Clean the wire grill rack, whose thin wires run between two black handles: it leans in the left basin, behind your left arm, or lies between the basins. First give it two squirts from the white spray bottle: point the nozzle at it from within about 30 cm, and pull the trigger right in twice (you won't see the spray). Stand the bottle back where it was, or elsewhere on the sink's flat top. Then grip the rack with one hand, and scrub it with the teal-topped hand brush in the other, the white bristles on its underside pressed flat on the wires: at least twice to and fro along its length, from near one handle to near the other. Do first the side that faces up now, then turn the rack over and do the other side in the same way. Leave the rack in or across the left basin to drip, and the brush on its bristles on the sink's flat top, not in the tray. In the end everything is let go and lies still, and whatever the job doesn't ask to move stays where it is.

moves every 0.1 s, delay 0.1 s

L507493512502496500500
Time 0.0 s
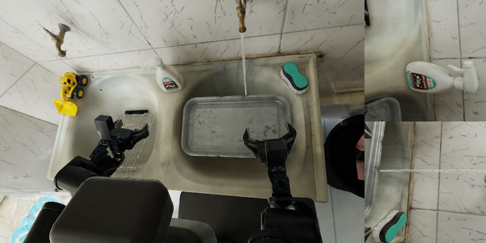C566 R516682302494529596600500507107e515664164 L402682313517558580598500479107e378677205

L513486524503492500500
L519483527504493499500
L524476533505491499500e533507542
L528471537505489499500e534503550
L532466542507490498500
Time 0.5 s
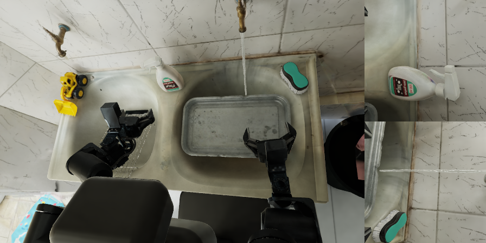C566 R516682302494529596600500507107e515664164 L408675325503554584600503495107e389680219

L531467542506490499500
L526474536505491499500e506492545
L520480529504493500500
L515486520503495500500
L513487517503496499500
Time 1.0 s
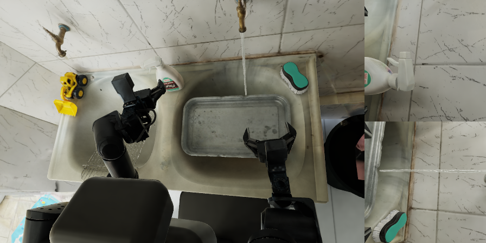C566 R516682302494529596600500507107e515664164 L420663342488547588599501513107e396678240

L507493510
L506495509501498500500e490496514
L504496510501497500500e487495514
L503497511502497501500
L504497508
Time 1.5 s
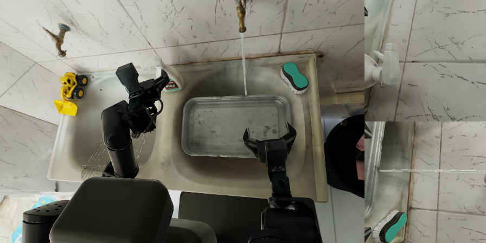C566 R516682302494529596600500507107e515664164 L423659347483544588598500519107e394676247

L504498507501498500500
L502497505e489496509
L502499504e486496510
L499500507501498501500
L500500507501497500500
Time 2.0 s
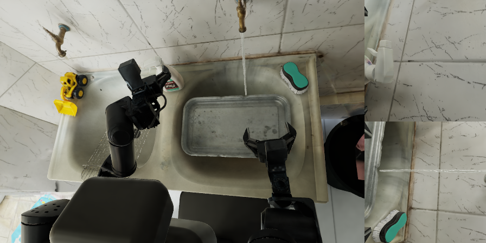C566 R516682302494529596600500507107e515664164 L424659350480543588598500522107e392675250

L501500504
L501500502e492498504
Le492498504
hold
hold
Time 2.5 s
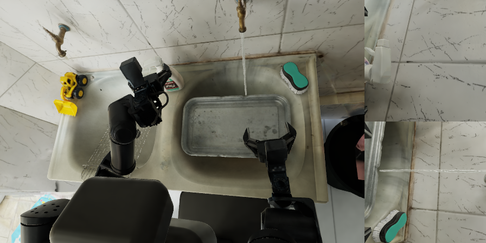C566 R516682302494529596600500507107e515664164 L424659351479543588597500524107e390674252

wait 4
L497504511
L495508519
L493509520
L496505511
L497504509e487495507
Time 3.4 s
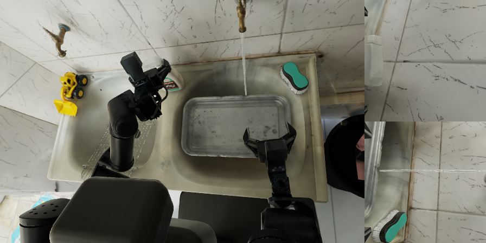C566 R516682302494529596600500507107e515664164 L422662358479543588597500524107e388673254

L498504510e486494508
L496505510
L499504508
L498503507
L498502506
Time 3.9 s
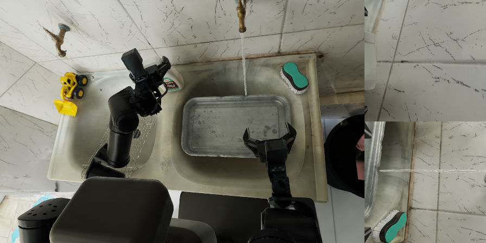C566 R516682302494529596600500507107e515664164 L421664362479543588597500524107e385671257

L498502505e490495505
L498503505e489495506
L498502506
L500501503
hold
